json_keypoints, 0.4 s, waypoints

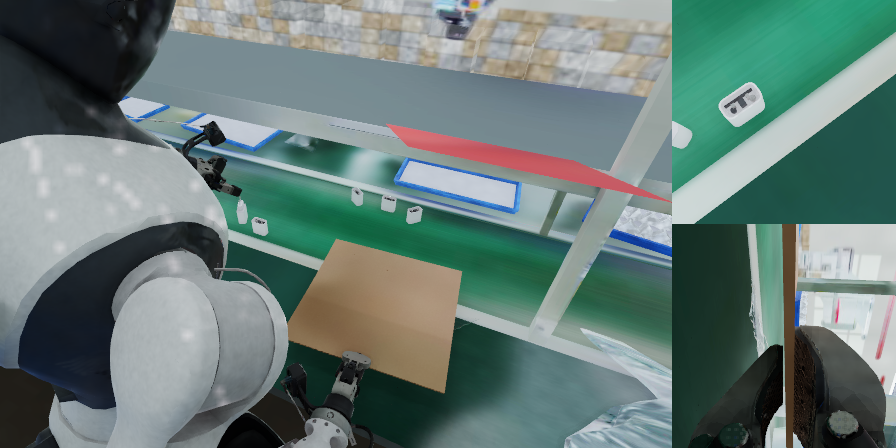R 301 -171 70, 90 43 -9, 9 3 100, 3. L 359 346 245, 80 -22 -56, -26 -97 1, 120. Camera -59 -474 821, 54 55 -64, 72 -70 0
{"right": {"points": [193.2, -221.6, 81.6, 300.2, -170.9, 58.8, 302.2, -170.1, 82.0]}, "left": {"points": [262.8, 371.7, 311.7, 341.2, 278.0, 245.5, 377.2, 413.5, 244.7]}}

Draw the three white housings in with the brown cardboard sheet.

{"right": {"points": [278.7, -137.4, 120.0, 384.3, -86.7, 92.2, 387.0, -85.4, 112.0]}}
